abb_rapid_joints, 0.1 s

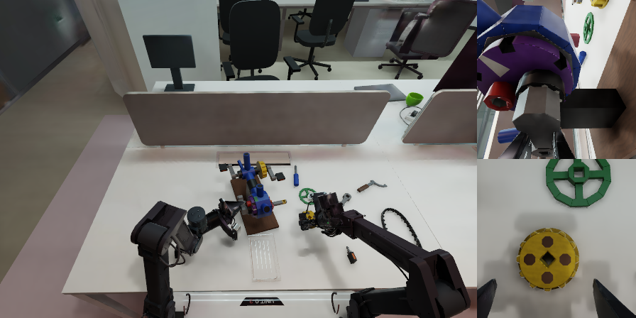R joints 17 78 42 -23 5 7, 314 -228 58, 49 7 -87, 12 -99 -1, 86. L joints -21 107 26 81 37 91, 345 54 124, 53 -85 -5, -5 2 -100, 17. Camera -120 72 890, 67 0 -74, -1 -100 0
T_ROB_R: MoveAbsJ [17.2,77.6,41.8,-22.6,5.1,7.2], vmax, fine, tool0;
T_ROB_R: g_MoveTo 86.2;
T_ROB_L: MoveAbsJ [-21.0,107.2,26.2,80.9,36.6,90.6], vmax, fine, tool0;
T_ROB_L: g_MoveTo 16.5;

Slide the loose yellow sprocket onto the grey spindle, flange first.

T_ROB_R: MoveAbsJ [17.0,77.9,41.8,-22.1,5.2,7.1], vmax, fine, tool0;
T_ROB_R: g_MoveTo 86.9;
T_ROB_L: MoveAbsJ [-21.0,107.8,26.6,82.2,37.3,90.7], vmax, fine, tool0;
T_ROB_L: g_MoveTo 0.0;
